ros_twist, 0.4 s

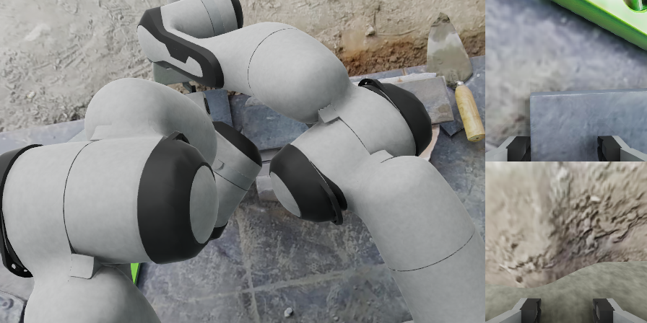R 602 91 -2, -46 0 -89, -1 -100 0, 40. L 460 100 23, 20 -19 -96, 98 2 20, 50. Camera 105 96 1059, 29 -5 -96, -17 -99 0

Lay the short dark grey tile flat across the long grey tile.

right_twist: {linear: {x: -0.036, y: -0.001, z: -0.003}, angular: {x: 0.01, y: 0.20, z: 0.00}}
right_gripper: {position: 0.040}
left_twist: {linear: {x: 0.034, y: -0.001, z: 0.000}, angular: {x: -0.02, y: -0.11, z: 0.00}}
left_gripper: {position: 0.051}
